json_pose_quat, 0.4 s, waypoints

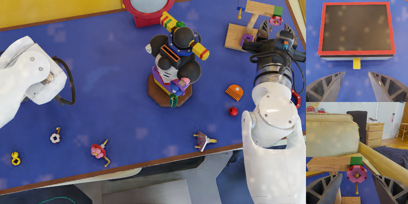R 478 -338 335, 89 -39 -25, -40 -92 0, 41. L 441 278 271, 34 29 -90, 65 -76 0, 33. Camera 78 31 1036, 34 -5 -94, -15 -99 0
{"right": {"position": [0.478, -0.338, 0.335], "rotation": [0.126, 0.773, -0.159, 0.601], "gripper": 0.041}, "left": {"position": [0.441, 0.278, 0.271], "rotation": [0.079, -0.914, -0.336, -0.215], "gripper": 0.033}}

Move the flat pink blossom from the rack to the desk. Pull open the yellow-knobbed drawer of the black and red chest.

{"right": {"position": [0.489, -0.343, 0.332], "rotation": [0.126, 0.774, -0.158, 0.601], "gripper": 0.040}, "left": {"position": [0.450, 0.286, 0.254], "rotation": [0.072, -0.916, -0.340, -0.201], "gripper": 0.027}}
